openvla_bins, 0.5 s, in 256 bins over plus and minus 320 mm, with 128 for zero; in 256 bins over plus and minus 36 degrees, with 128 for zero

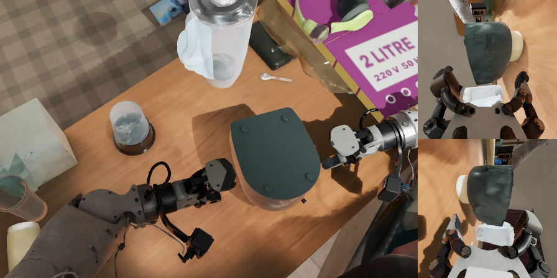R 238 37 805, -94 33 0, -14 -39 -91, 120. L 38 87 773, 94 -20 26, -15 45 88, 120. Camera 847, 0 -43 -90

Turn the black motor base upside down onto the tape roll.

128 128 128 128 128 128 255 128 128 128 128 128 127 255
